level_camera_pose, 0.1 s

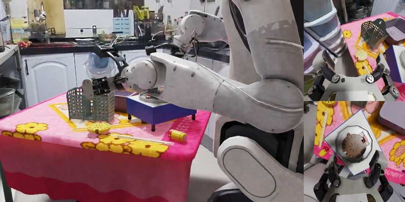R 38 232 1079, -47 88 -2, -7 -1 100, 101. L -170 202 872, -73 29 62, 65 0 76, 126. Camera 395, 0 28 96, 100 0 0
R510558520453588498493499600101 L457551468427529562565500576126

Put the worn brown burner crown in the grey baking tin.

R509558519453588498493499600102
